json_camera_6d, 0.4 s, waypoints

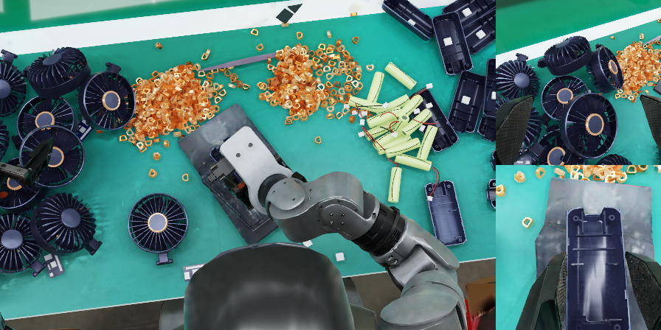R -12 0 878, -42 -33 84, 76 -64 13, 43. L -282 -39 749, 25 -61 75, 96 26 -10, 82. Camera 905, 0 -21 -98
{"right": {"position": [-0.012, 0.000, 0.878], "rotation": [-0.492, -0.697, -0.521, 0.760, -0.636, 0.134], "gripper": 0.043}, "left": {"position": [-0.282, -0.039, 0.749], "rotation": [0.138, -0.747, -0.650, 0.959, 0.264, -0.099], "gripper": 0.082}}

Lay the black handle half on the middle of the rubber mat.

{"right": {"position": [-0.010, 0.001, 0.883], "rotation": [-0.493, -0.703, -0.512, 0.766, -0.630, 0.129], "gripper": 0.054}, "left": {"position": [-0.282, -0.039, 0.749], "rotation": [0.138, -0.747, -0.650, 0.959, 0.264, -0.099], "gripper": 0.082}}
